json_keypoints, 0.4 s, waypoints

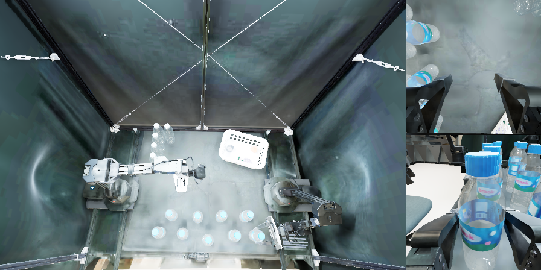R -224 -276 100, -22 98 -1, 97 22 2, 49. L 25 104 224, -1 1 -100, 100 9 0, 63. Camera -230 13 1252, 45 -1 -90, 1 -100 2
{"right": {"points": [-197.7, -392.7, 101.5, -258.1, -283.3, 99.5, -190.5, -268.0, 101.2]}, "left": {"points": [25.9, 103.4, 344.0, 66.6, 108.1, 223.8, -16.1, 100.6, 224.2]}}

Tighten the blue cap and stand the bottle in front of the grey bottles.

{"right": {"points": [-183.9, -348.4, 241.9, -223.0, -232.3, 241.4, -174.7, -226.3, 242.2]}, "left": {"points": [25.9, 103.4, 344.0, 66.6, 108.0, 223.8, -16.1, 100.6, 224.2]}}
